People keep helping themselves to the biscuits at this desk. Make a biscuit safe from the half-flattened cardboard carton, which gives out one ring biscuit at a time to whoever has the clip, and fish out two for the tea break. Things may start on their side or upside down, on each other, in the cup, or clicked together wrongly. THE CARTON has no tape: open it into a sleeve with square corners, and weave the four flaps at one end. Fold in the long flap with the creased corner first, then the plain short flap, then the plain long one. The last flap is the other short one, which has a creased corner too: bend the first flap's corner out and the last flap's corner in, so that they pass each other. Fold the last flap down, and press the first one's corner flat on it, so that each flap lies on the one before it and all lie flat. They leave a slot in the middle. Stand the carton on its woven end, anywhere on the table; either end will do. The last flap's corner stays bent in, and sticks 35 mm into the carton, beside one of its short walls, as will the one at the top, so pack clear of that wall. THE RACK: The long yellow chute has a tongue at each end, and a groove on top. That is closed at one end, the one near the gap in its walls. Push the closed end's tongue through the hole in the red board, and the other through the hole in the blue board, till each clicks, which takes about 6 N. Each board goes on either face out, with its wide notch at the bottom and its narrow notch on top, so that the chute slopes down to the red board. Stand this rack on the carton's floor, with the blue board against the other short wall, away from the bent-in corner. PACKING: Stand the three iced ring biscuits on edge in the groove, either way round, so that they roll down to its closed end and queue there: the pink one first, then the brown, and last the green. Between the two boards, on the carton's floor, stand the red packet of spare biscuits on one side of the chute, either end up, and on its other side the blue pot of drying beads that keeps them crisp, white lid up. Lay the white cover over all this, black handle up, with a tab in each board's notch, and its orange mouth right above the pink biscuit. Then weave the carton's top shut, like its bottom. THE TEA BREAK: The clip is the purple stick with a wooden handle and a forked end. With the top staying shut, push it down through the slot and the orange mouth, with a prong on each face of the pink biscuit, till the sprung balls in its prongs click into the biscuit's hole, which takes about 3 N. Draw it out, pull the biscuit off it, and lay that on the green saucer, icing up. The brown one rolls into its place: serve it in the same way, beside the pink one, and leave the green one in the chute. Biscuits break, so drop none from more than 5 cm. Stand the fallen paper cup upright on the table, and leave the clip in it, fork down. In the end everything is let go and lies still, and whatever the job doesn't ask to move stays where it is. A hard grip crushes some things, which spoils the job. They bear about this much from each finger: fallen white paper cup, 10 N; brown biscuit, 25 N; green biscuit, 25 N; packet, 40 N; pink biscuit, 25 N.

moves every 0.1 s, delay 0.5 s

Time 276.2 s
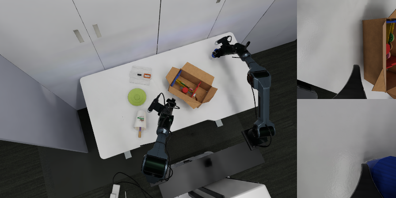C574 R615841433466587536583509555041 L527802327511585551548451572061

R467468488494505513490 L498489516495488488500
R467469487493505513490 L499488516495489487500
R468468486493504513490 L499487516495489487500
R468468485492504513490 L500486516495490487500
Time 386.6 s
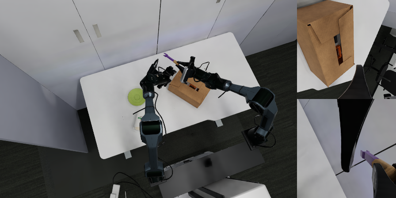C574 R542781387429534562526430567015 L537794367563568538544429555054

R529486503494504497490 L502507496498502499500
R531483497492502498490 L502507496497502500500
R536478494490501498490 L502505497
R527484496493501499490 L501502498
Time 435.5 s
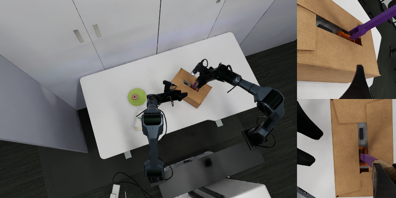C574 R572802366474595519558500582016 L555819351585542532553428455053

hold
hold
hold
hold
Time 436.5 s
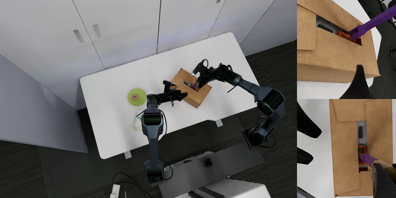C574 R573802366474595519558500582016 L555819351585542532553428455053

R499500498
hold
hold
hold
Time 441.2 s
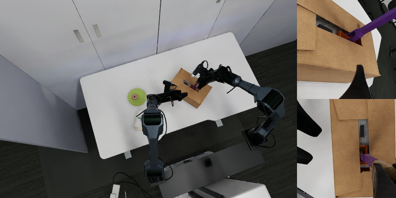C574 R573805365474595519558500582016 L555819351585542532553428455053

R490500509
R489497509
R490496509
R491496507
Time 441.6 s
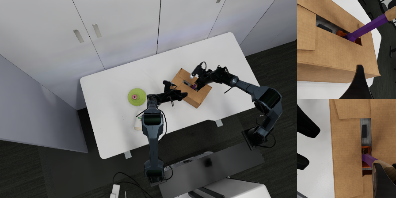C574 R573810365475595518558500582016 L555819351585542532553428455053

R491496507
R493496506
R493495506
R492495507
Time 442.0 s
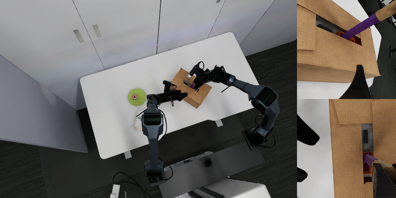C574 R569812367475595518558500581016 L555819351585542532553428455053

R493495506
R494495505
R495494505
R495494504
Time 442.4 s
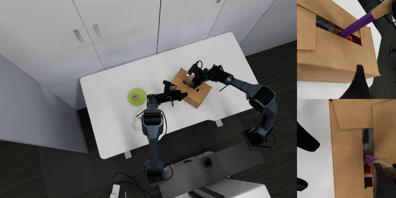C574 R568812368475595517558500581016 L555819351585542532553428455053

R495494504
R495494504
R496494504
R497495504
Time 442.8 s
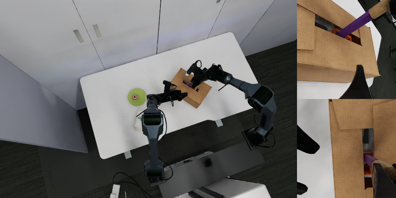C574 R567813369476596517558501581016 L555819351585542532553428455053

R498496503
R499498502
hold
hold
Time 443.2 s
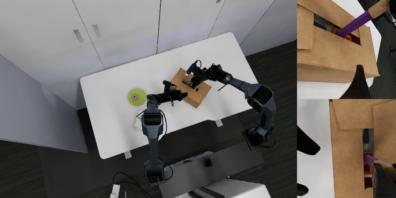C574 R567812369475595517558500581016 L555819351585542532553428455053

hold
R502499499
R504500498
R507500497
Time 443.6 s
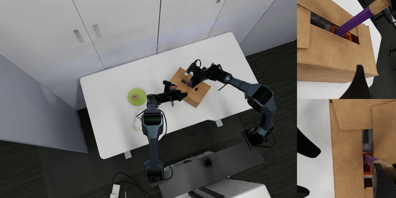C574 R566811370475595518558500582016 L555819351585542532553428455053

R510500496
R512500494
R513502492
R512503493
R512505493
R512506493
R511509494498501498490
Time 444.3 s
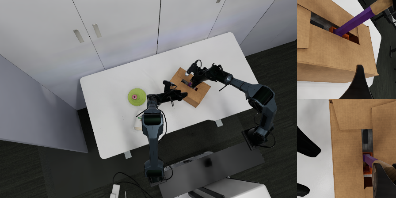C574 R566811369473594519558500581016 L555819351585542532553428455053

R509511495498501498490
R508509496
R508507497498500498490
R508506496497500498490
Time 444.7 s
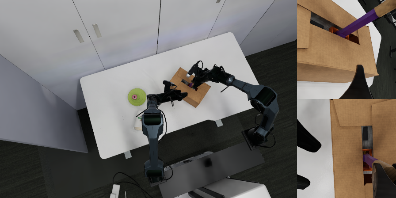C574 R568811368473594520558499582016 L555819351585542532553428455053

R508506496497500498490
R508506496497501498490
R508506496497501498490
R507506496497501498490
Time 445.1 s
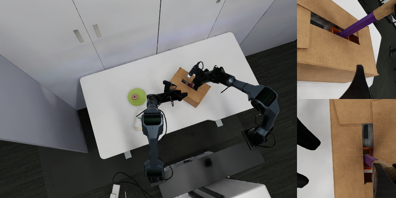C574 R569812367473594520558499582016 L555819351585542532553428455053

R505504497
R504503497
R503502498
R501502498
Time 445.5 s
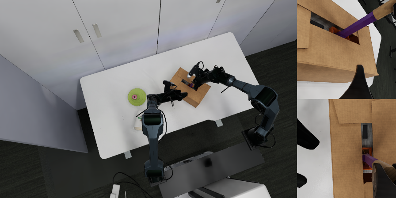C574 R569812368473594520557499582016 L555819351585542532553428455053

hold
hold
hold
R499503500
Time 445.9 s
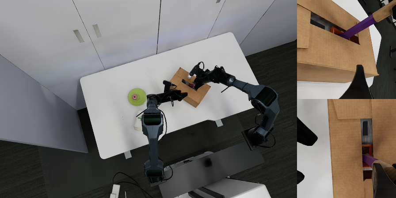C574 R571813367475595519558500581016 L555819351585542532553428455053

R499505501
R499508501
R499510501
R498510502
R497510503
R497509504
R496509504
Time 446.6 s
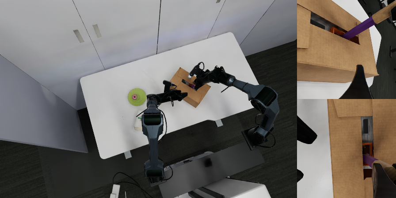C574 R571814367475595518558500581016 L555819351585542532553428455053

R496507504
R497509504
R497512503
R498513503
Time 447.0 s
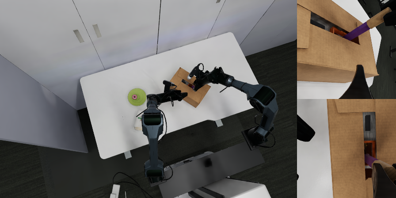C574 R571817366476596517558500581016 L555819351585542532553428455053

R498512502
R499512502
R500512501
R500512501
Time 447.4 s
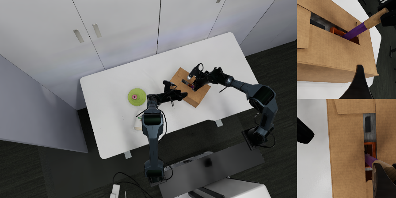C574 R571818367475595518558500581016 L555819351585542532553428455053

R500512501
R501511500
R502511499
R503512498
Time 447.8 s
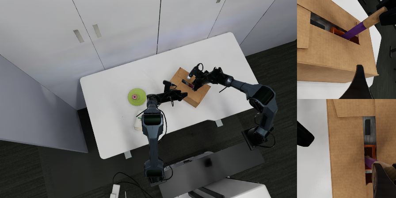C574 R570818367474595518558500581016 L555819351585542532553428455053

R503511498
R504511497
R504511497
R504511497
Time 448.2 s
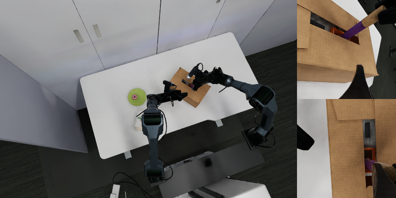C574 R569818368473594519559500581016 L555819351585542532553428455053

R504511497499499498490
R504511497499499498490
R505511496498499497490
R505511496498499497490
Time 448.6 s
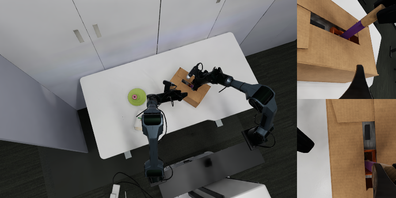C574 R569818368472594520559500581016 L555819351585542532553428455053

R505511496498499497490
R503507497498499497490
R499504498498498497490
R497501499498498497490
R496498501498499497490
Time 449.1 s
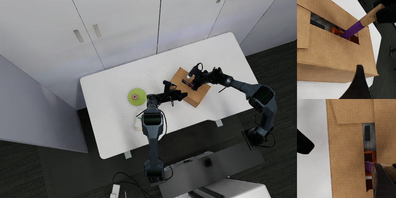C574 R568818368471594520559500581015 L555819351585542532553428455053

R496495501
R497491501
R498486501
R498482500
R497480501
R496479502
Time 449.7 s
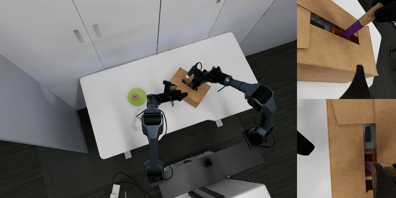C574 R568818369473595518558501581016 L555819351585542532553428455053

R495483503
R495488502503499502490
R495488502503499502490
R496488502503500502490
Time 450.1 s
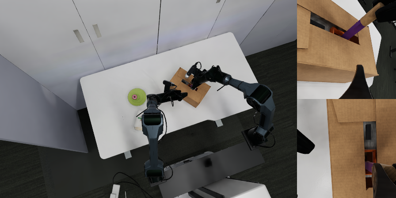C574 R568817369475596516558501581016 L555819351585542532553428455053

R496488502503500502490
R495488502503500502490
R495487503503499502490
R495487503503499502490
